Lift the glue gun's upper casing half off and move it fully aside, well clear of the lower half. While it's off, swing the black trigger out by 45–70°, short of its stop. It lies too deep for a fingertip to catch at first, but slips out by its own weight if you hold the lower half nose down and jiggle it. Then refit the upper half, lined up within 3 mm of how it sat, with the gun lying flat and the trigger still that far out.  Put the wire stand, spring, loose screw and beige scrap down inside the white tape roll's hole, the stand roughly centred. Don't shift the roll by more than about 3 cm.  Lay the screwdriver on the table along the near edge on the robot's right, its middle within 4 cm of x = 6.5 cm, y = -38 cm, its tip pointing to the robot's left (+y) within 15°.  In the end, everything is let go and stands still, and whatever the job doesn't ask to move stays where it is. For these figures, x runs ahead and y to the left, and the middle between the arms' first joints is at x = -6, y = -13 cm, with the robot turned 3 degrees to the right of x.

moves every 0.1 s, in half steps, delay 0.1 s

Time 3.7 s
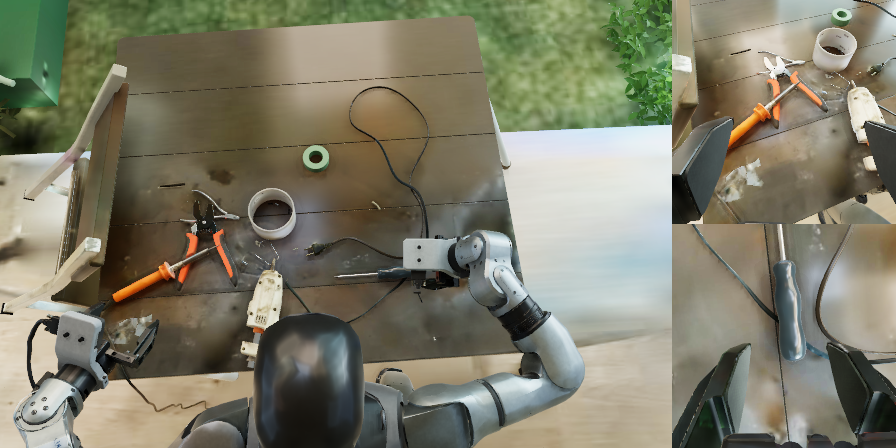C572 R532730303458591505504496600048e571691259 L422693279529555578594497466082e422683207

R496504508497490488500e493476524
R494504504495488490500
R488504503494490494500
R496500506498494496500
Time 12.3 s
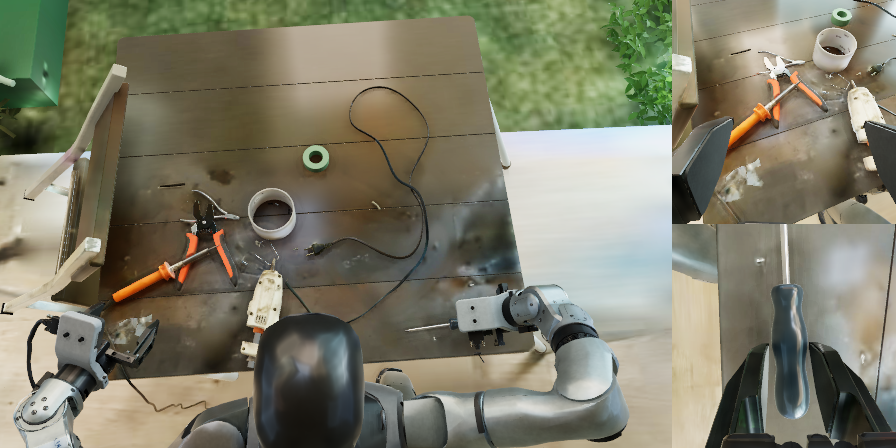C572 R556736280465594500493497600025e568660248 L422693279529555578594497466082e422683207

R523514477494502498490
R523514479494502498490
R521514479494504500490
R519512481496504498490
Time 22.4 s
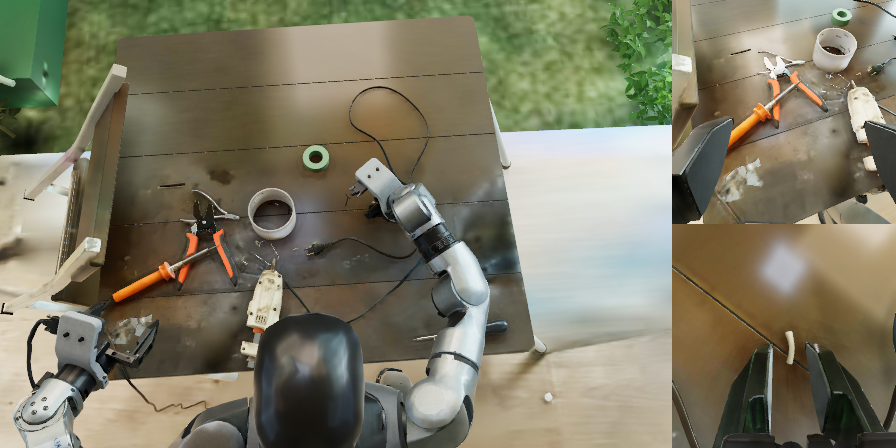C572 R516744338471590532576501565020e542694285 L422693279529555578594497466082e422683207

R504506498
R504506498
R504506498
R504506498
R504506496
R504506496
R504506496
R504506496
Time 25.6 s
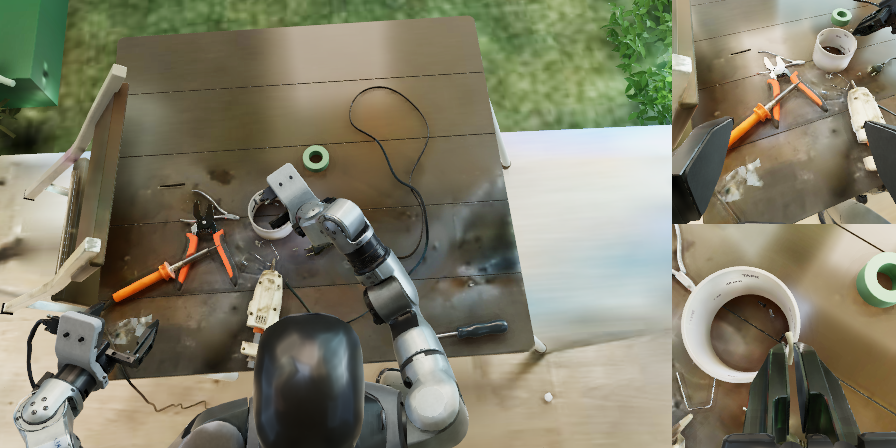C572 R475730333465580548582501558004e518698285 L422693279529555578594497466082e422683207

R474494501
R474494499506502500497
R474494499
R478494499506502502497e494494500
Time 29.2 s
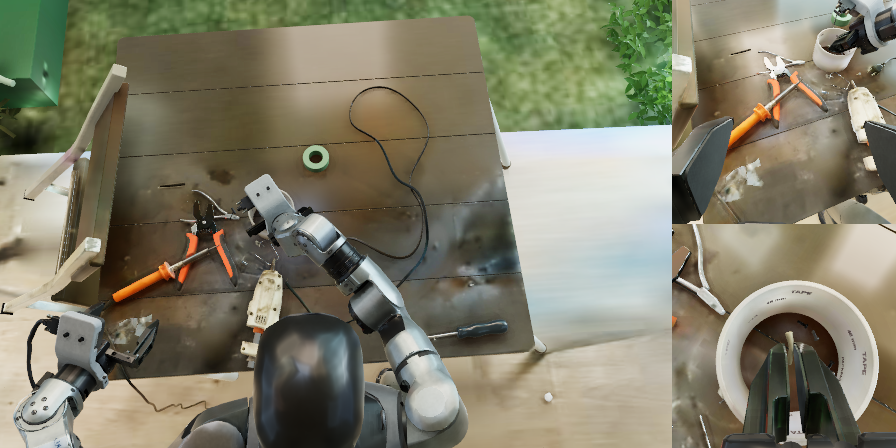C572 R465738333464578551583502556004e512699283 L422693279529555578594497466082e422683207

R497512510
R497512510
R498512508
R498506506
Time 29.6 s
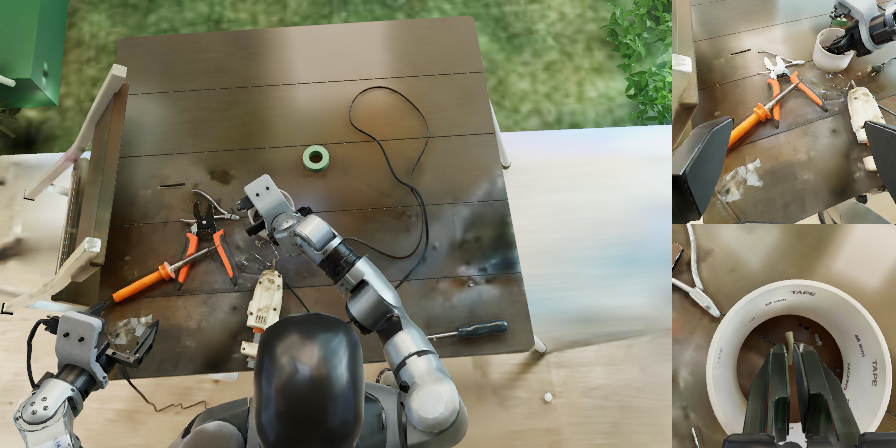C572 R464741335464578551583502556004e511698282 L422693279529555578594497466082e422683207

R500502506
R500498504
R500498504
hold
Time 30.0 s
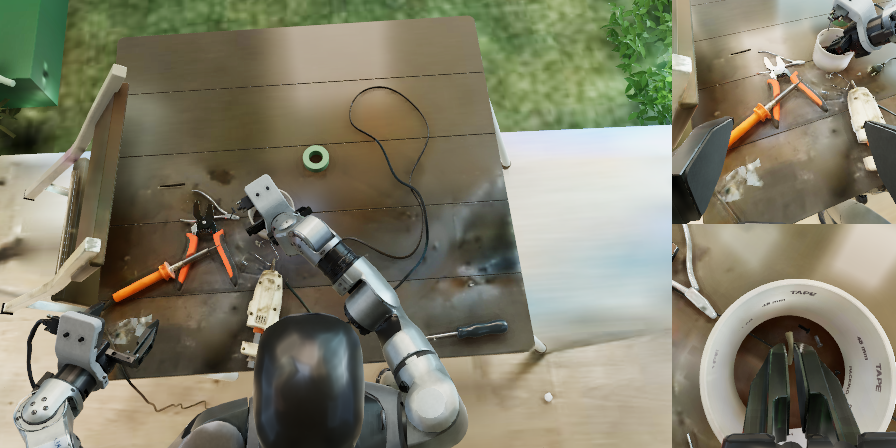C572 R464742335464578551583502556004e511698282 L422693279529555578594497466082e422683207

hold
hold
hold
hold
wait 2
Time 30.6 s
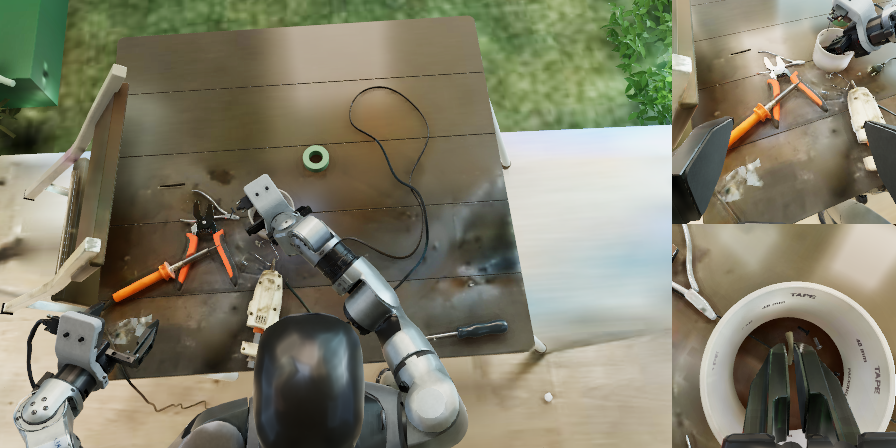C572 R464741335464578552583501556004e510698282 L422693279529555578594497466082e422683207

hold
R500500500500500500514 L500500500500500500460
R500500500500500500509 L500500500500500500460
R500500500500500500506 L500500500500500500460
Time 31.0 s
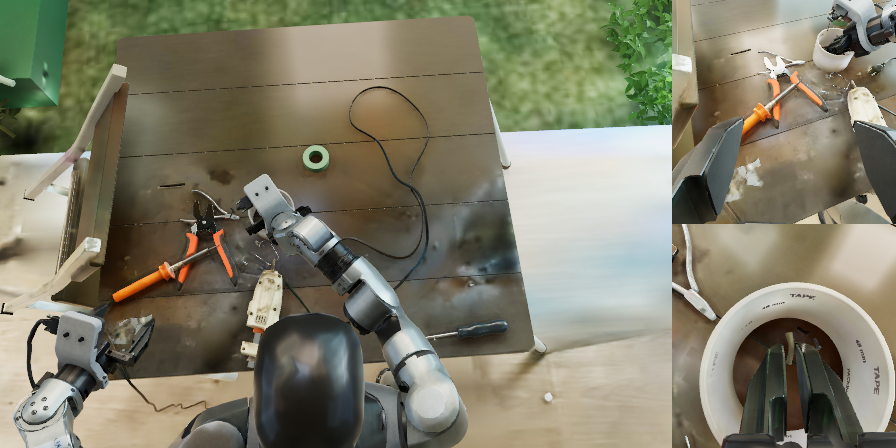C572 R464741335465578552583500556010e510698282 L422693279529555578594497466059e422683207

L500500500500500500467
L500500500500500500479
L500500500500500500492
hold
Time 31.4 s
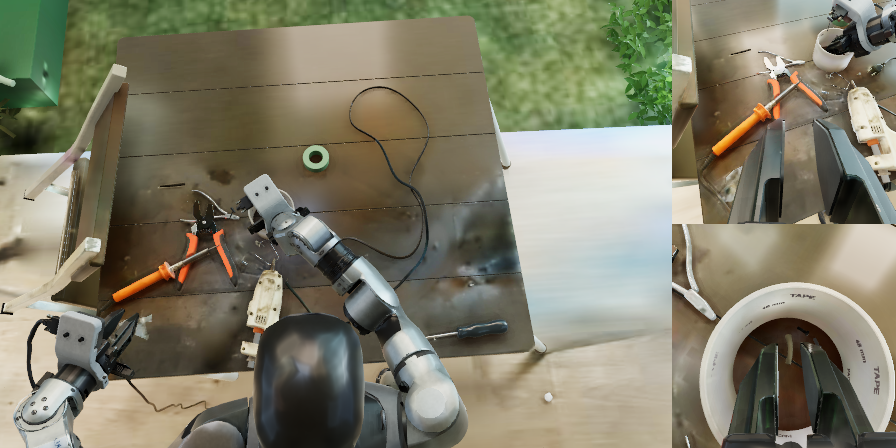C572 R464741335465578552583500556013e510698282 L422693279529555578594497466017e422683207

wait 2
R504486494 L513510511506508500500
R507470488 L525520523510516501500
R509454478500492498500 L542534538516526503500
R509450474498486494500 L550544545518532505500
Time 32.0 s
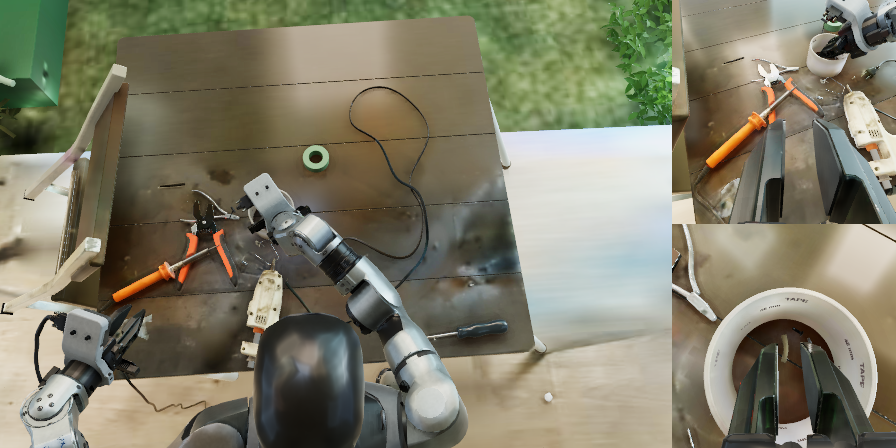C572 R465738335465577553583498556013e512698283 L425695282534551579592499461017e422686207

R509466480498488496500 L538536532512524503500
R509474478498482492500 L540538532512526503500
R513474481501476490500 L546542539514528503500
R513480483501478488500 L542534534514526505500
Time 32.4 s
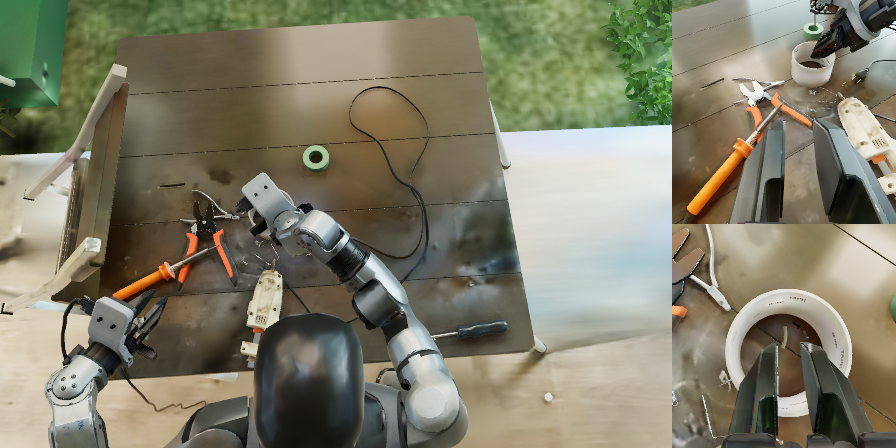C572 R467731332464578551577494563013e514697284 L431701288545544578585504448017e420692211

R515486479501474486500 L544538534514528505500
R521492477499468484500 L548542539518530505500
R523494483501474488500 L542534532516526503500
R523498477499472486500 L544540532514528503500
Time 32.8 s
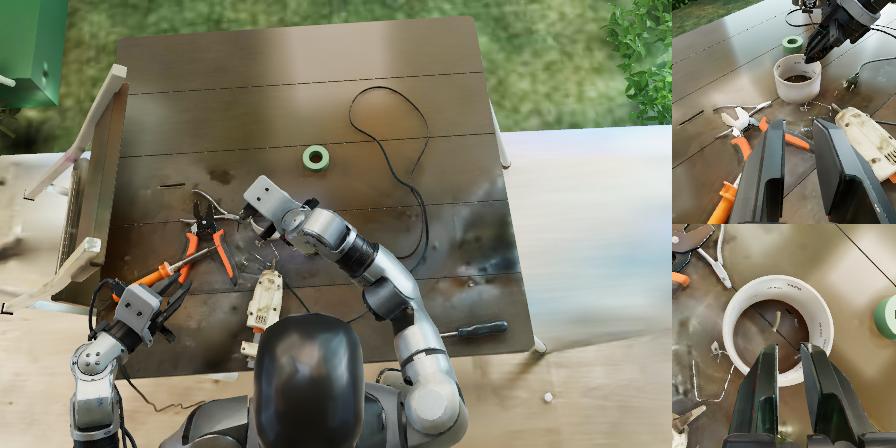C572 R471728330464580548566486574013e518694286 L438707295556537574576512436017e418698216

R525500475499470486500 L550542537516532503500
R529502482501476486500 L544534532514528505500
R525502477501472488500e542470510 L546540531512528505500
R527500475501468486500e546462508 L552542535516530505500
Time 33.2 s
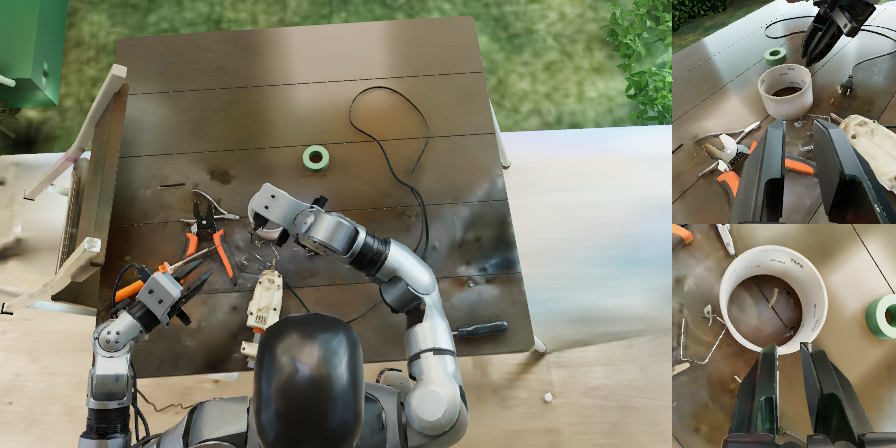C572 R475728328464583543552479583013e524691288 L445713301567532567565519427017e417703224

R527502481499476488500 L545532528516526503500
R520506471497470488500 L541538522510528509500
R531500478499468486500 L541534522509532513500
R543496480503464480500 L537528522507534522500
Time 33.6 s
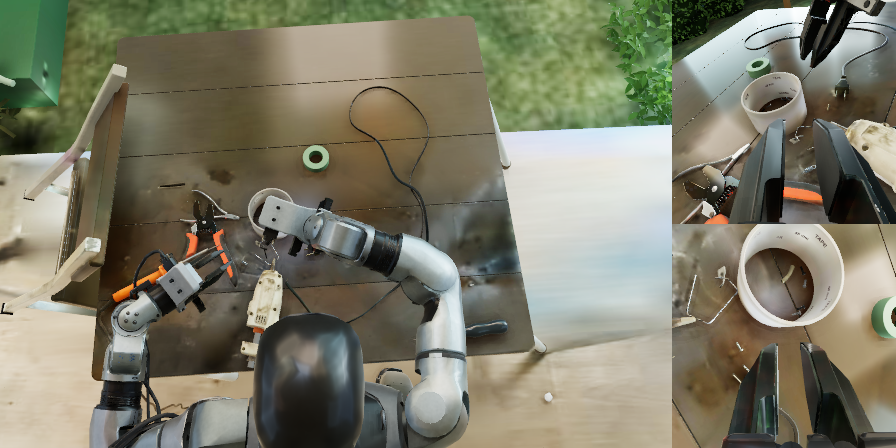C572 R480728324464586537534476591013e531685289 L452718307576528559553527419017e417707232

R541496480505462480500 L527526511500532528500
R541498478505460480500 L518518503494528536500
R543496482505462480500 L514508501494528538500
R541496480505460480500 L510506499492526540500
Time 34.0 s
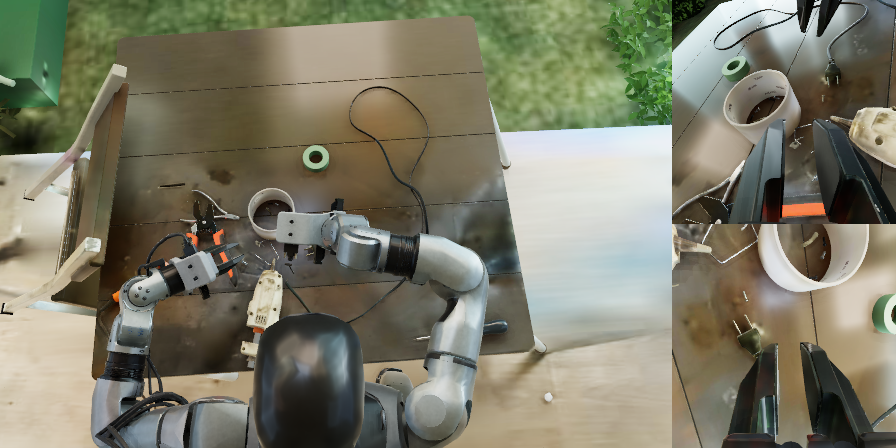C572 R488727320467589531508470595013e539678288 L456722310579541545532535412017e416706242

R541496482505462482500 L510504501494526540500
R543494484505462482500 L508506500492526540500
R541494484505460480500 L508506500492524540500
R541494484507460480500 L506508498492524540500
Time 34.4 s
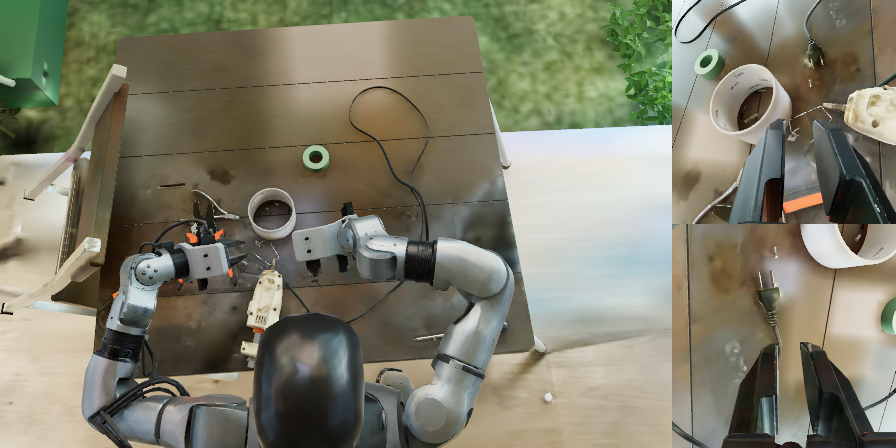C572 R495727316472593525482469593013e545672286 L457722310574560531510536407017e415701250

R541494484507460480500 L504508498492524540500
R541494484507460482500 L504508498492526542500
R541494486507460480500 L502508500492524542500
R543494484507460480500 L502508500492524542500
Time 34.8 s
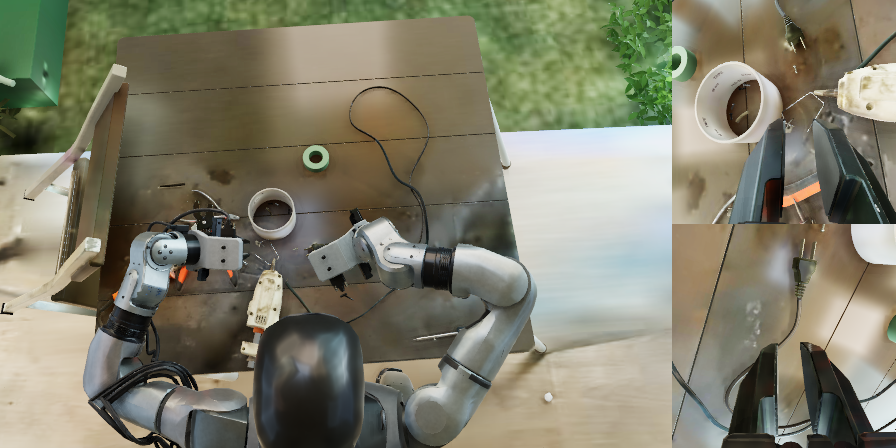C572 R503726312478595522455471584013e550668282 L459723311562577517488531406017e416697258

R543494486507460480500 L502508500494524542500
R543494486507462480500 L500510502494524542500e518468543
R541494486507460480500 L500512502494524542500e518466541
R543494486507460480500 L498522500492524542500
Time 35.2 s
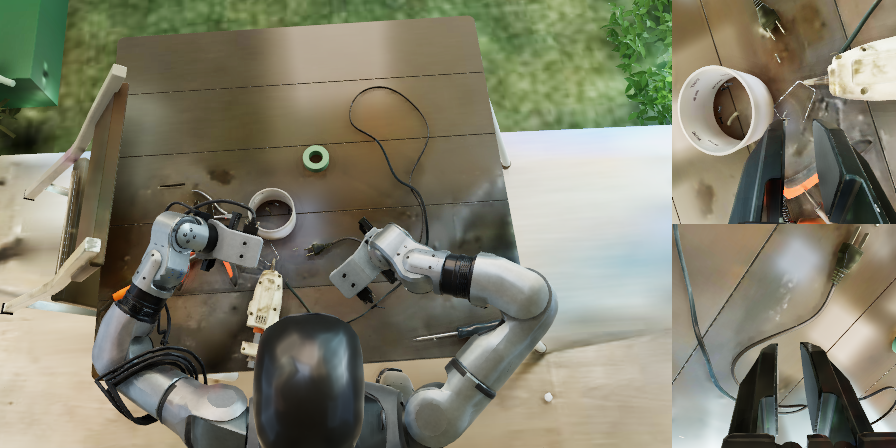C572 R510725308485597520433475570013e555665277 L460724311544590506467522408017e420694266

R545494486505460480500 L502530500492524540500
R545494486505460480500 L500530504496524540500
R545494486507460478500e528506471 L500526508498524540500
R545496486507460478500e526508471 L498522508498520536500e526476531
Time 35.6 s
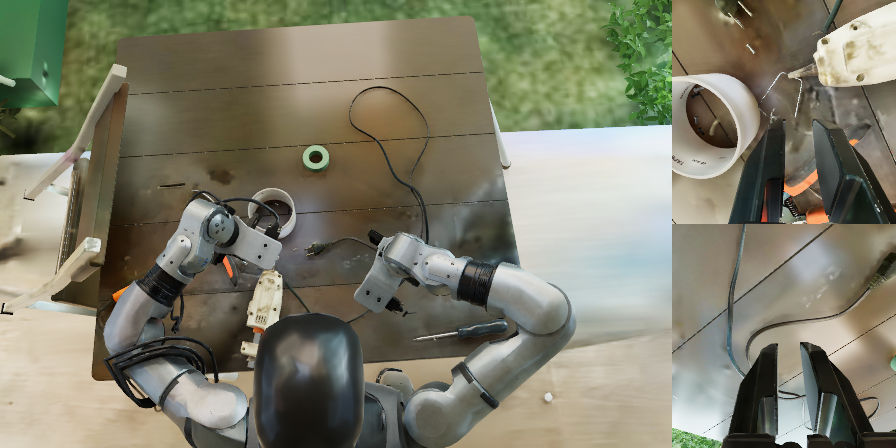C572 R518725305492598520415483551013e560664272 L461730311523597496451508413017e424692273

R539494488507462480500 L498516506498516528500
R526492495507474488500 L498510504499510518500
R522494495505480490500 L502500506502506508500
R522496497505482490500 L502490508506504504500
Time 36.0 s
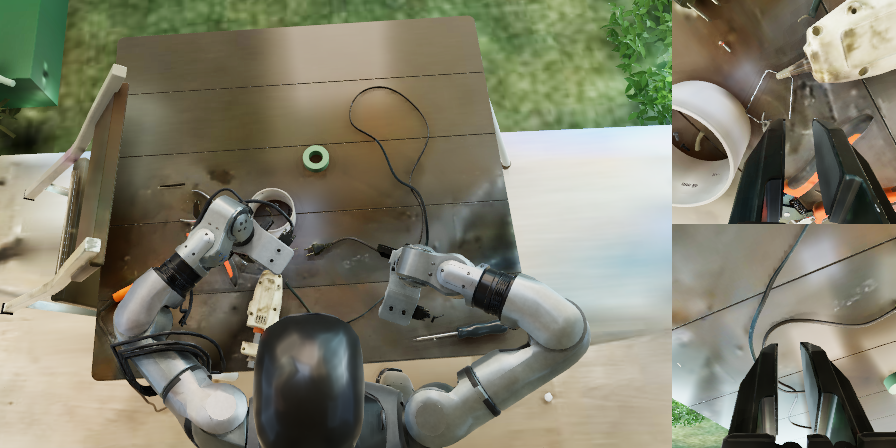C572 R524724301498598521405492531013e563664268 L460734310508599491443497418017e427690276

R522496497505484490500 L503486510506502502500e500468504
R520498497504486492500 L503486510506502500500e500464504
R514498501502492496500 L504488504
R514498503502492496500 L504496500
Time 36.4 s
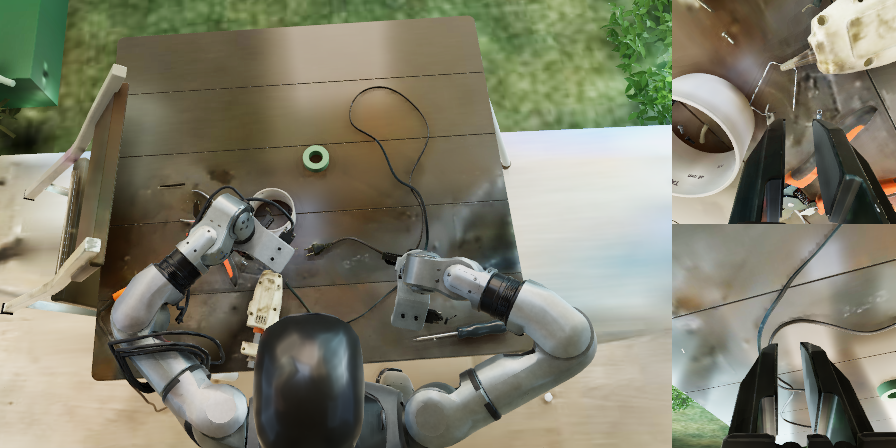C572 R527724300501597523402497520013e565664266 L460734311505600492443497418017e428687277

R514498501502492496500 L506488506
R518496501504492494500 L506486508506502498500e500472502
R516496503502492496500 L506484508506502498500e502468502
R510498503 L504488504
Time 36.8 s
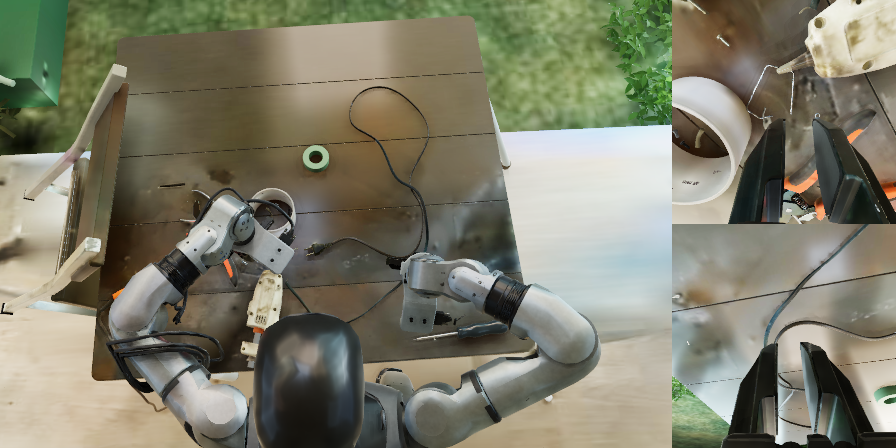C572 R530724299503597524401500514013e566664264 L460734311505600492443497418017e428686277

R506498506 L504494500
R504498508 L506488504
R504498508 L506486506
R502498506 L506486506
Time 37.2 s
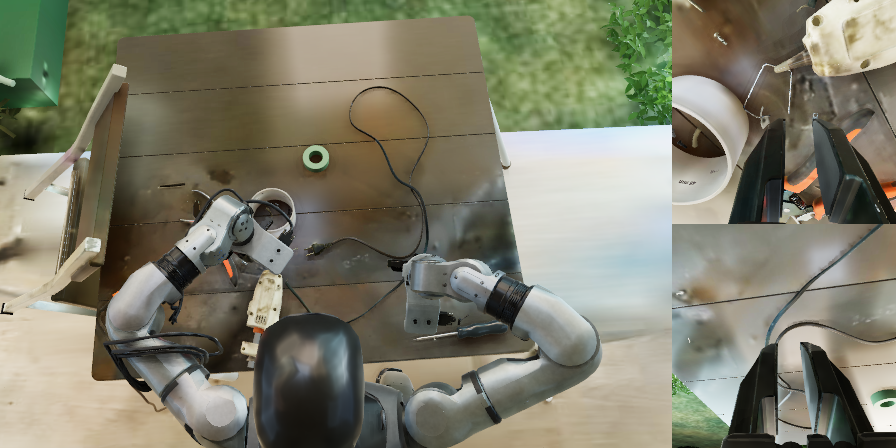C572 R530724299504597524401501511013e566664264 L459735311505600492443496418017e428684277

R502498506 L506486508
R502498508 L506486508
R502498508 L506486506
R502498508 L508486506
R504498508 L506486506
R502498506 L506486508
R502500504 L506486508
R502500504 L506486508
R502500504 L508486506
R502500504 L508486506
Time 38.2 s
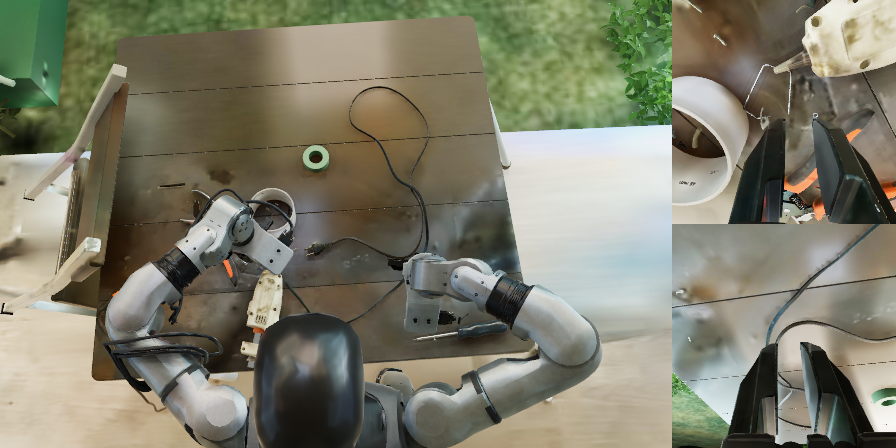C572 R530724299504597524401501511013e566664264 L459734311505600492443496418017e427684277

R502500504 L506488504
R502500504 L506490504
R502498504 L506490504
L504490506
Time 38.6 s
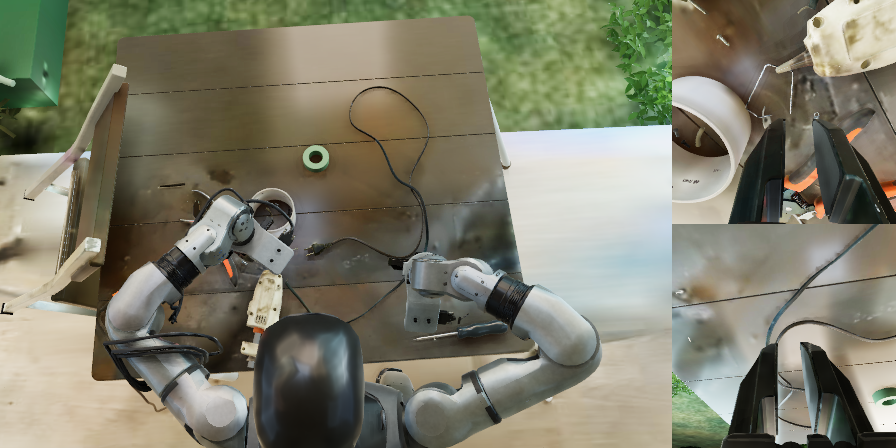C572 R530724299503597524401500512013e566664264 L460734311505600492443497418017e428684277

L504490506
L504490506
L506490504
L504490504
L504492504
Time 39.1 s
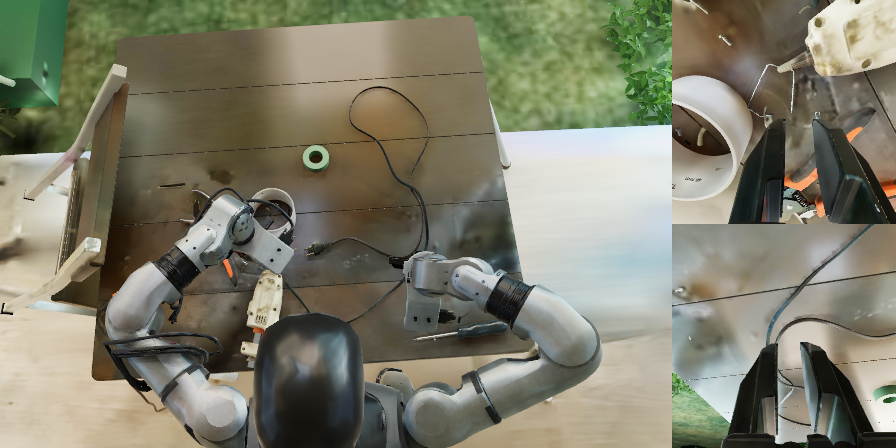C572 R530723300503597525401500512013e566664264 L460734311506600493443497418017e428684277

L504492504
L504494504
L504494502
L504494502
L502494502
L502494502
L502494502
L502494504
L502494504
L502494504
L504512502
L506528502502502500500
L504530502
L502526502
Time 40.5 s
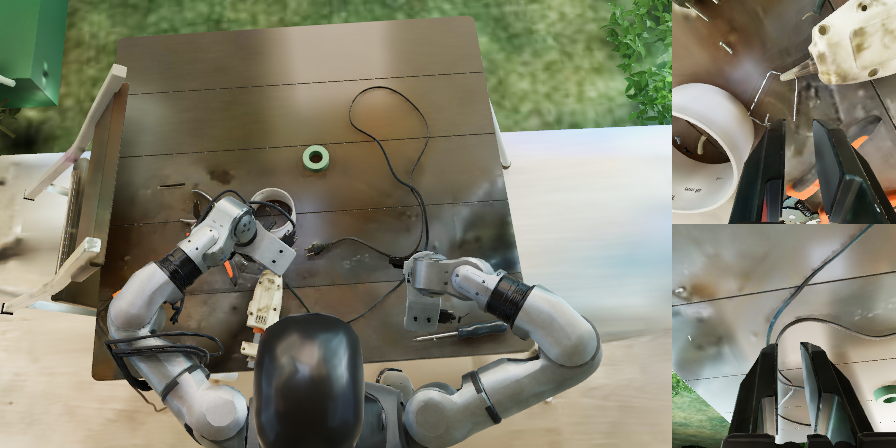C572 R531723300503597525401500513013e566664264 L461736311507599492442498418017e428684277

L500524504
L500524502502502500500
L500522502e504494502
L500518502e504492504
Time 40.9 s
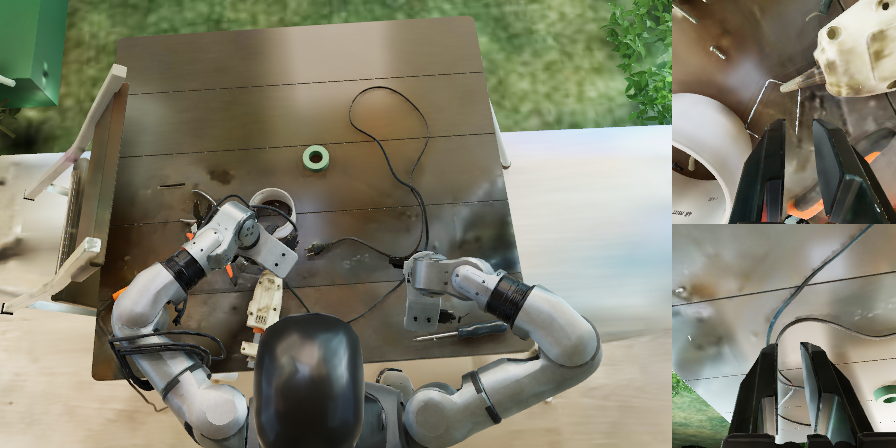C572 R531723300503597525401500513013e566664264 L461741311506600493442498419017e429686278

L500514500
L502514498
L502514500
L500514498
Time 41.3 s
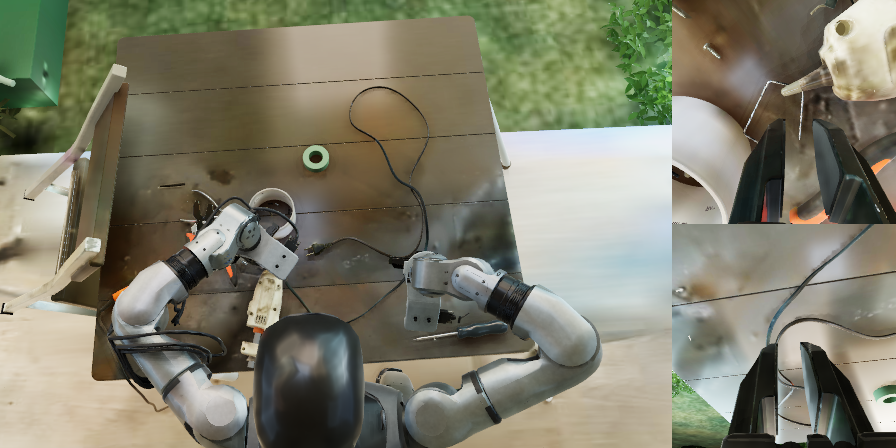C572 R531723300503597525401500513013e566664264 L461743311506600494441498419017e429686278

L500508500
hold
hold
hold
L500502500502502500484
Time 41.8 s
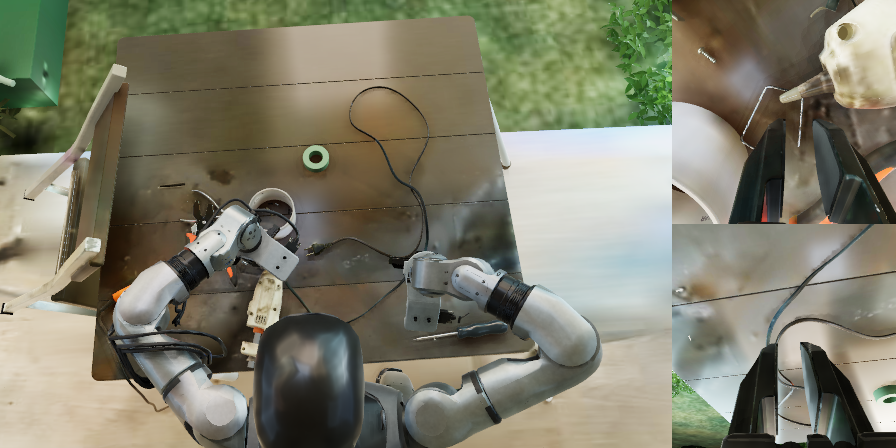C572 R531723300503597525401500513013e566664264 L461744311506600493441498419017e429686278

L500502500502502500484
L498502498500500502494
hold
hold
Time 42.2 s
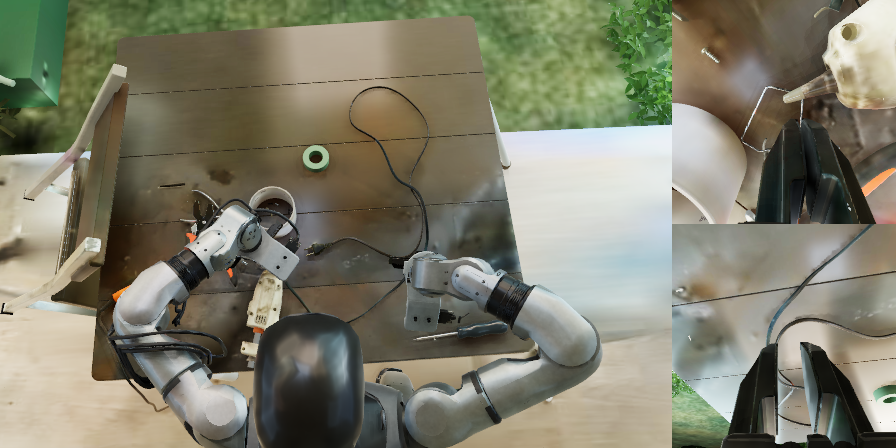C572 R531723300503597525401500513013e566664264 L461744312507600494441499419002e429686278

hold
L496498498
L492496500
L486494501
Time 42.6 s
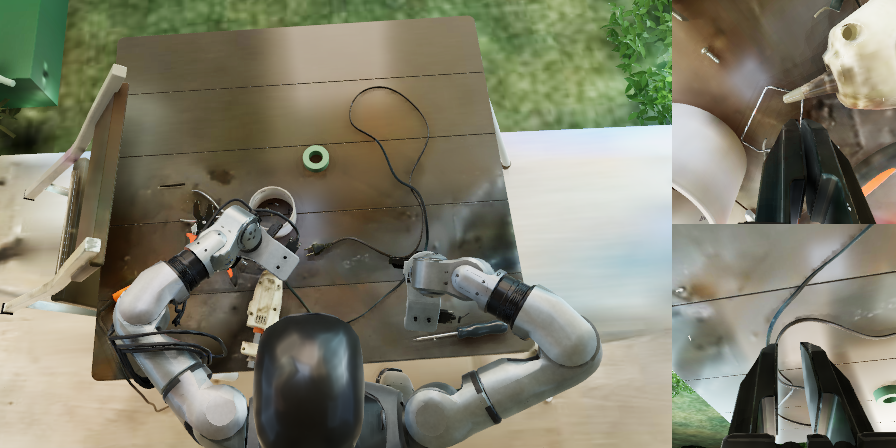C572 R531723300503597525401500513013e566664264 L461744312507600494442499419002e429686278

L482492503
L484490503
L488490503
L492482504
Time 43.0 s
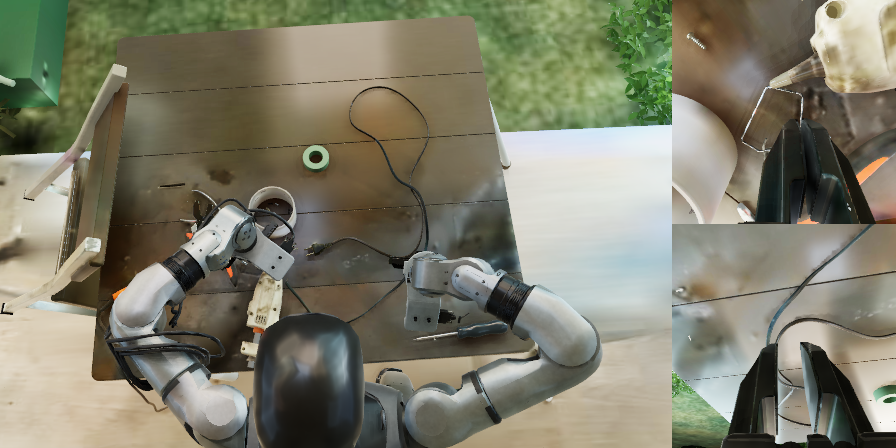C572 R531723300503597525401500513013e566664264 L459744311506600493441498419002e428685278

L498474504
L502448506502492498499
L502426504502484498499
L509408511500472496499
